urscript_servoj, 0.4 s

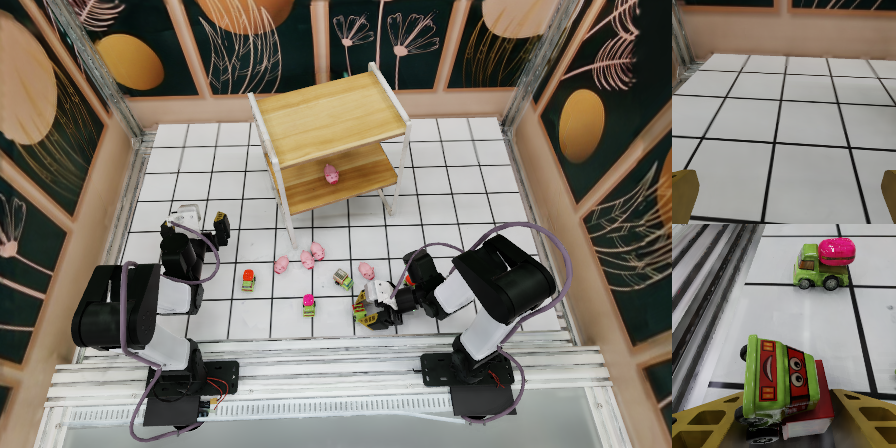R joints 28 95 10 32 -57 -47, 138 -80 15, -8 90 -43, 100 9 -2, 38. L joints 0 88 11 63 -3 -2, 361 312 106, 97 5 -23, 6 -100 2, 93. Camera -178 -9 967, 51 -2 -86, -3 -100 0
servoj([0.4821, 1.6544, 0.1754, 0.5662, -1.0034, -0.8225]) # right
rq_move(151) # right
servoj([0.0003, 1.5419, 0.1994, 1.1075, -0.0527, -0.0273]) # left
rq_move(0) # left

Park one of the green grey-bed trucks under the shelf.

servoj([0.4815, 1.6529, 0.1804, 0.5760, -1.0084, -0.8272]) # right
rq_move(177) # right
